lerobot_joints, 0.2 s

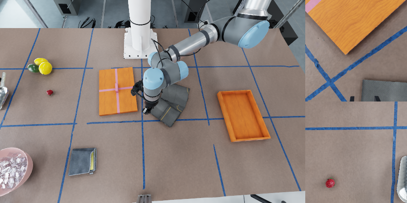R joints 83 -97 105 -92 141 9, 438 -711 219, -5 12 -99, -2 -99 -12, 88. L joints -37 -146 -68 -97 -114 63, 547 42 70, 0 0 -100, -80 60 0, 33. Camera 848 4 825, -42 6 -91, 5 100 4
{"right_j1.pos": 83.1, "right_j2.pos": -96.8, "right_j3.pos": 105.1, "right_j4.pos": -91.8, "right_j5.pos": 140.6, "right_j6.pos": 9.2, "right_grip.pos": 100, "left_j1.pos": -36.7, "left_j2.pos": -146.1, "left_j3.pos": -68.0, "left_j4.pos": -96.9, "left_j5.pos": -114.0, "left_j6.pos": 63.5, "left_grip.pos": 37}

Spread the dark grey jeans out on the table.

{"right_j1.pos": 83.1, "right_j2.pos": -96.8, "right_j3.pos": 105.1, "right_j4.pos": -91.8, "right_j5.pos": 140.6, "right_j6.pos": 9.2, "right_grip.pos": 100, "left_j1.pos": -38.9, "left_j2.pos": -144.2, "left_j3.pos": -74.0, "left_j4.pos": -91.9, "left_j5.pos": -115.5, "left_j6.pos": 45.5, "left_grip.pos": 37}
